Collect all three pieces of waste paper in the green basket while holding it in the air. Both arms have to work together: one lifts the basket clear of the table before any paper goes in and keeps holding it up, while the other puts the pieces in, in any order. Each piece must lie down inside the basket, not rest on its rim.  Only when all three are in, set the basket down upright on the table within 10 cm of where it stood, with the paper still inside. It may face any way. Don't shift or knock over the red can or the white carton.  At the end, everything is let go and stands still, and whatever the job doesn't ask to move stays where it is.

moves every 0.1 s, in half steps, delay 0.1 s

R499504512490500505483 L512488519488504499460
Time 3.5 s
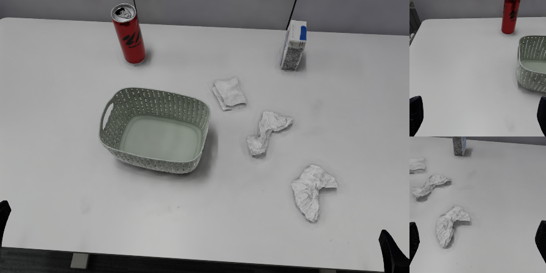C563 R576610272500549587600496502100 L425607284504549587600503493100

R498510522481500512483 L521476538474508498460
R491520541465502517492 L540470577458514497465
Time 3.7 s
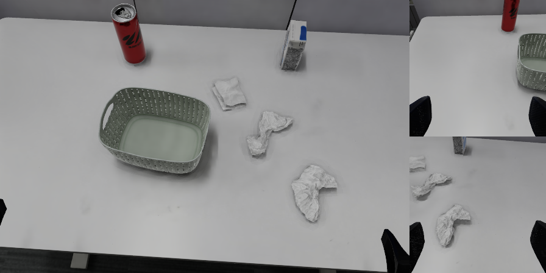C563 R576612273498554584600499502084 L425607286505555583600503492066

R489522555457504520500 L553468606452518496484
R479536566451506516500 L563490627449518494494
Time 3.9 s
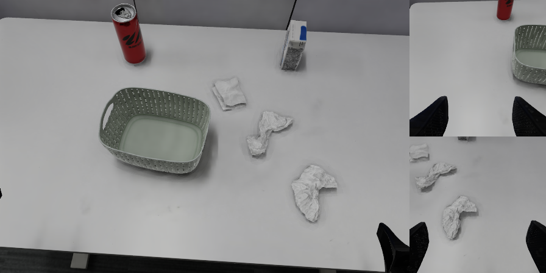C563 R575615277496565576600504502083 L429605293509567573599501487051

R470548573447506516500 L565508635451516494500
R460566574449508508500 L565538633455514494500
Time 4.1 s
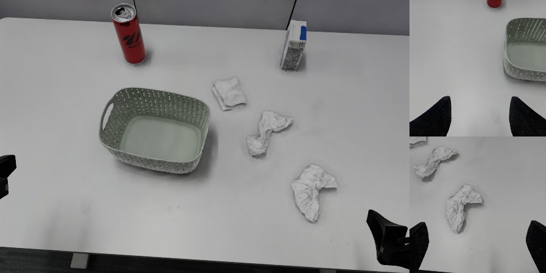C563 R572619282492576564599511500083 L434606304513578561598497483050

R456580574450510500500 L563556627459512493500
R451594566455510496500 L562576617463510495500
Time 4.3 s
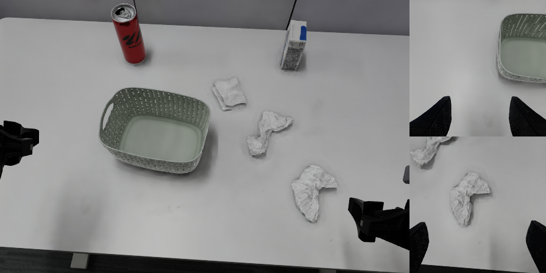C563 R569626288492586551599511496083 L438611314515586550598493481050

R451600558459508491500 L563590609465510495500
R454598546467504491500 L558600596470508496500
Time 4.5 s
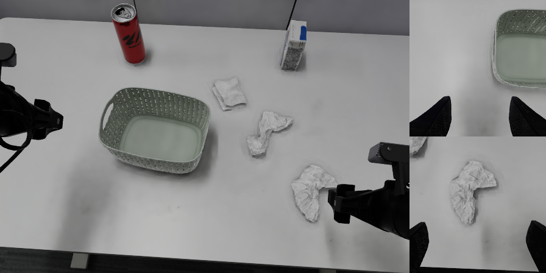C563 R565636292495592538599508492083 L443619323517591538598490480050

R459594538473504490500 L553596584476508496500
R466582529481502490500 L546586566480506496500
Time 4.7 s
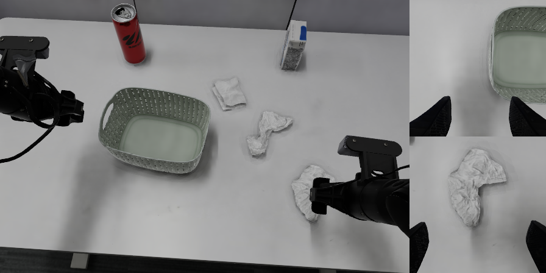C563 R561645295499596528599504490083 L447628330518594529597488480050

R472572524487502491500 L540576553484504495500
R483542517494500495500 L529544534492504497500
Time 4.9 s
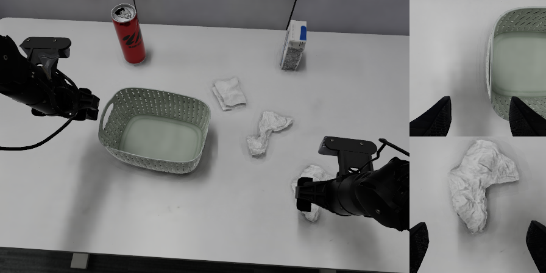C563 R559652296502597523599501490083 L449636334519595523597486480050

R493518513 L520518518
R497502510 L513500511
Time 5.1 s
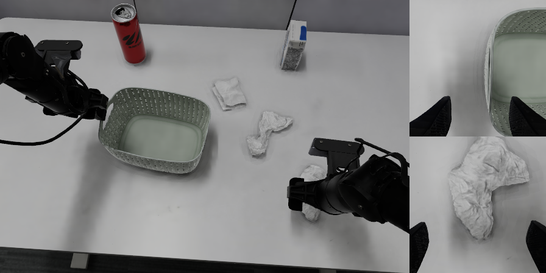C563 R558654297502598521599500489083 L450638336519596521597486480050

R499498508 L511496507
R499498508 L511498507
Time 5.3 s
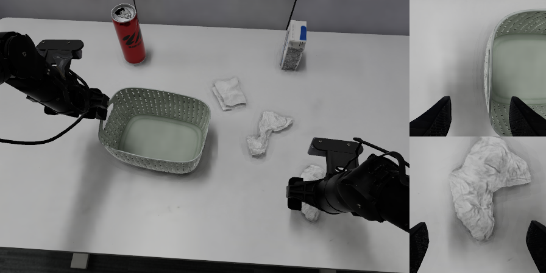C563 R558654297502598521599500489083 L450638336519596522597486479050

R500500506 L510498505
R500500504 L508498505
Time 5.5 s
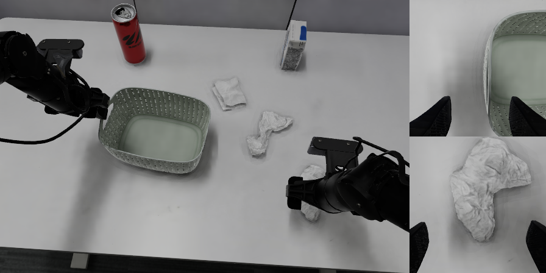C563 R558654297502598522599500489083 L451638336519596522597485479050

L504500504
hold
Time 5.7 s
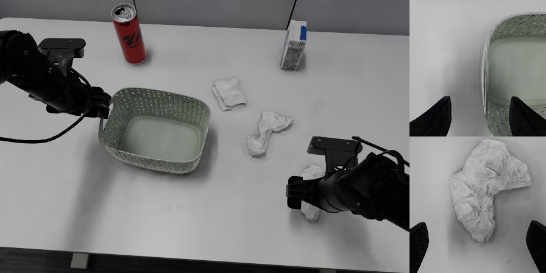C563 R558654298503598522599500490083 L451638337520595522596485478050

hold
hold
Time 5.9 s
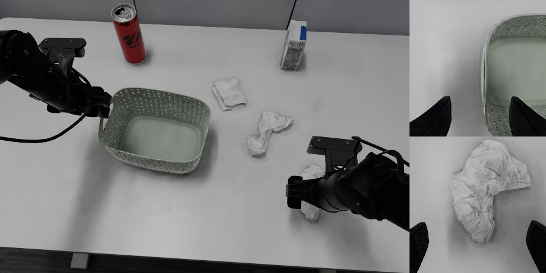C563 R558654298503598522599499490083 L451638337520595522596485478050

hold
R496532504 L512522505
R493564509 L523546510500498500500
R495572510 L525560514
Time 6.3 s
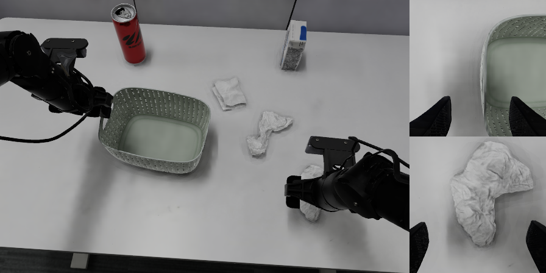C563 R557658299503597522600499490083 L453640338520595523596485477050

R500566506 L519566510
R502546502 L510556505
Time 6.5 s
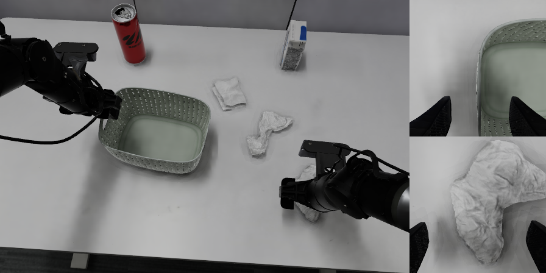C563 R556664300503597522600499491083 L455646340520595523596485477050

R504532498 L506544503
R508520495 L504532500
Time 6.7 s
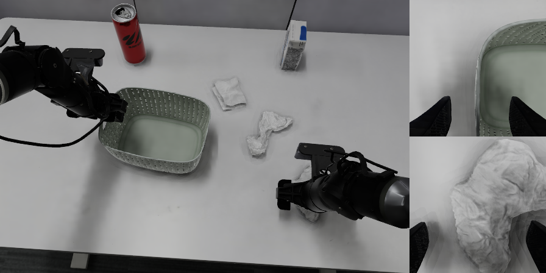C563 R556666301502597523600500492083 L456649341520595523596485478050

R507512493 L502524498
R509508491 L500518494
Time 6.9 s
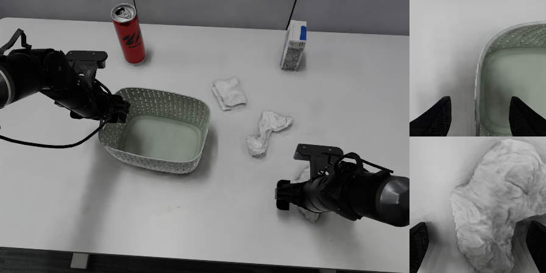C563 R556667301502597523600500492083 L457651341520595523596485478050

R509506489 L497512492
R509506489498502498460 L497508490498498500460
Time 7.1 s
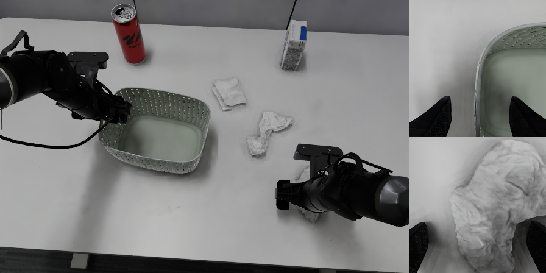C563 R556667301502597523600500492083 L457652341520595523596485478050

R507506491498502498460 L497506490498498500460
R505504494498502498460 L497506490496498500465
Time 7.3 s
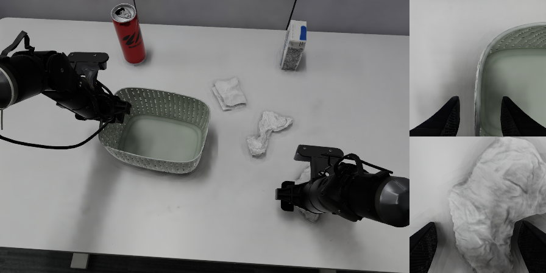C563 R557668301503597523600499491049 L457652341520595524597485479016

R503504494498500500460 L497506490496498500484
R503504494498500500460 L497504492
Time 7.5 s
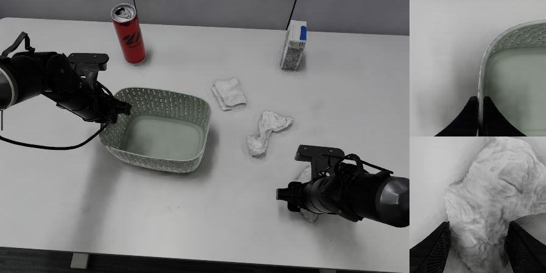C563 R557668301503597523600499491046 L457652341520595523597485479004

R501502494498500500460 L498502494
R501502494498502500460 L498502494
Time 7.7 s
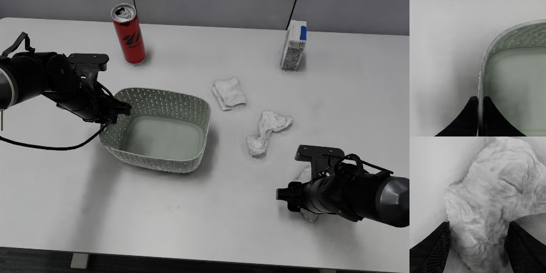C563 R557668301503597523600499491046 L457652341520595523597485479004

R498486494498500502490 L499476490
R492468495498500504490 L501448486498496500497
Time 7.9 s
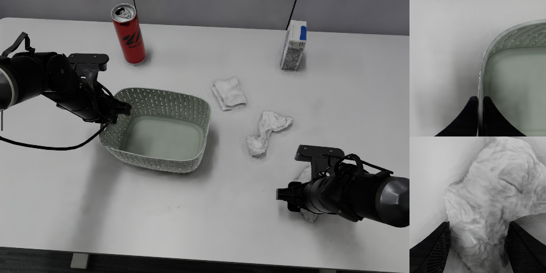C563 R557668300503597523600499491046 L457652341520595523597485479004

R481448494497500508490 L508438457502482502497
R474434496497500512490 L517436436506470501497
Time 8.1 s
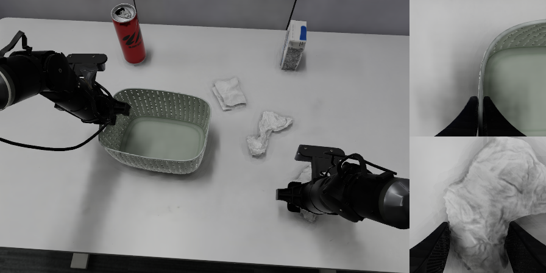C563 R556665300501598522600501491046 L457648337519596521597485482004

R462422499497500516490 L520454428510456501497
R454416498497500518490 L518472426510446501497
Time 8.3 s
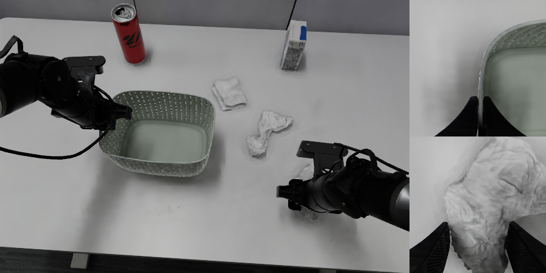C563 R554659299498598521599504490046 L459644329515596524599486493004

R450420496498500520490 L516480432512442501497
R449426494498498520490 L519480436514440499497
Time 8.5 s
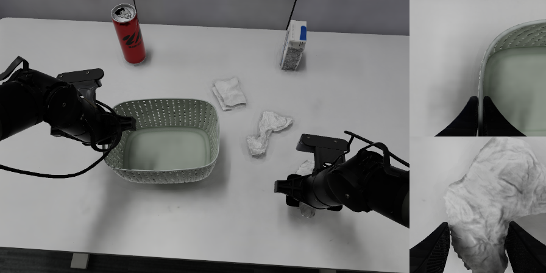C563 R550653299493598520599509489046 L460644322509596526599489508004

R453436494497498518490 L521478434516440499497
R457442493497498516490 L522478428516442499497
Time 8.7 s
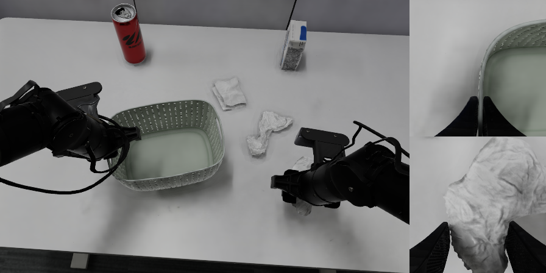C563 R547649299488597519598514489046 L462643315503595531596489524004

R470460496497498510490 L518480428512454499497
R482474497499498506490 L515482435510468499497
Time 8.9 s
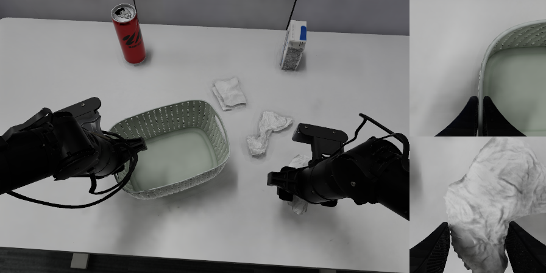C563 R544646298486597518598517489046 L464642308498594533592489538004

R490482499 L509484463508484497497
R492486501 L503486488506492498497
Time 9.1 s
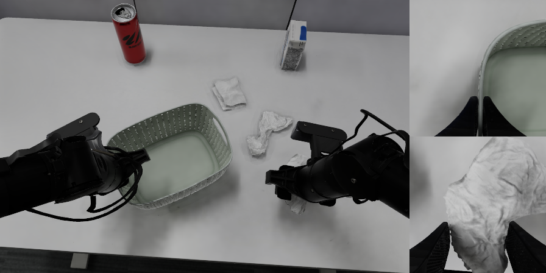C563 R544645298485597517598517489046 L465642303496594534590488543004

R492486501 L500486504506498500497
R490484501 L501486508
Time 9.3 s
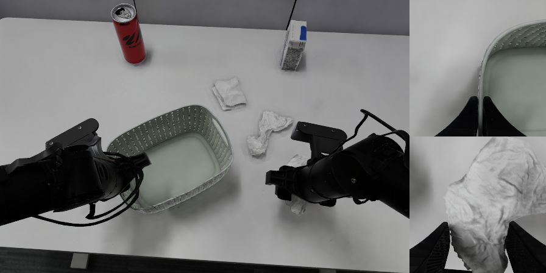C563 R544645298485597517598517489046 L465642302496594534589488544004

R492488501 L501488508
R496492500 L501488508
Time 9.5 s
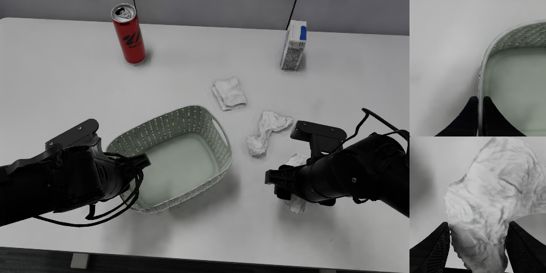C563 R543644298484597518598518490046 L465642302496594535589488543004

L503488508
L502492506
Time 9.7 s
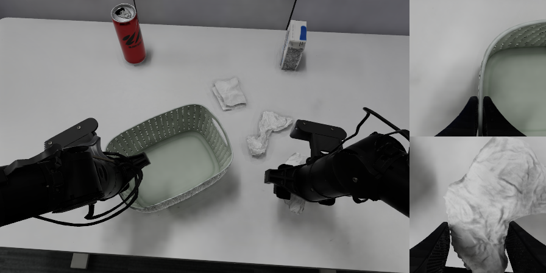C563 R543644298484597518598518490046 L465641303496593536589488543004

L504494504
L504494504
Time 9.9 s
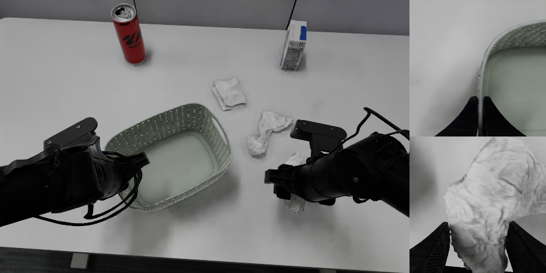C563 R543644298484597518598518490046 L465641303496593536589488543004

L504496504
hold
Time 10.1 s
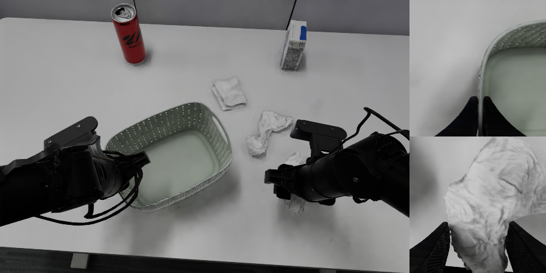C563 R543644298484597518598518490046 L465640303496593537589487543004

hold
hold
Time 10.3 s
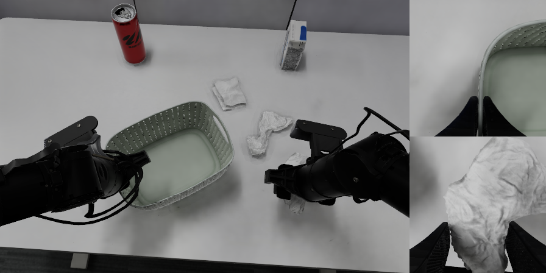C563 R543644298484597518598518490046 L465640303496593537589487543004

hold
R476476502497500510490
R454450502492502523490
R424422498487502535490
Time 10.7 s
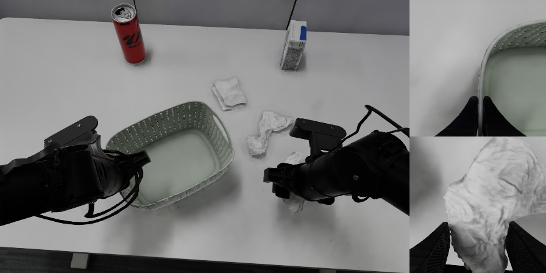C563 R540640299479596517597523489046 L465640303496593537589487543004

R403406496483502542490
R391400495478502546490
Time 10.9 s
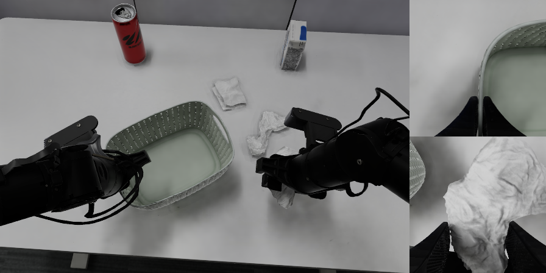C563 R532632299468594513593533487046 L465640303496593537589487543004

R385402495476500550490
R380416504468500553490
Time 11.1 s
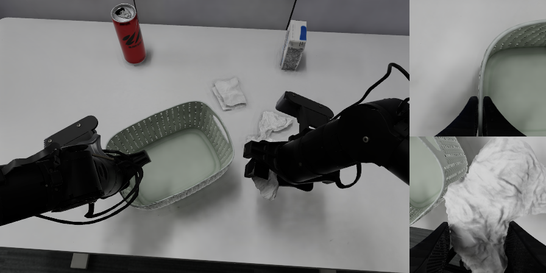C563 R523623299455589509587546485046 L465640303496593537589487543004

R379428512465498557490
R384458534460498555490
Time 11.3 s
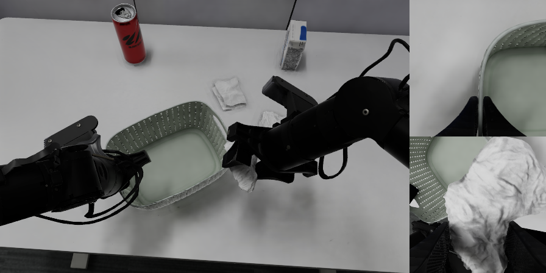C563 R512616300441581501579558481046 L465640303496593537589487543004

R394482549458498552490
R413538563460500527490
